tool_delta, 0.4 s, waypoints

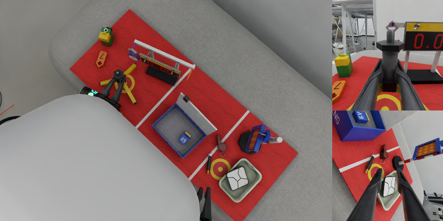R 94 667 -105, 27 39 88, 66 -74 13, 21. L -131 696 202, 47 -22 85, 87 -1 -49, 17. Camera 795, 0 99 15, 100 0 0

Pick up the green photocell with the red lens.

R499501500500500500501 L495496503502503503483
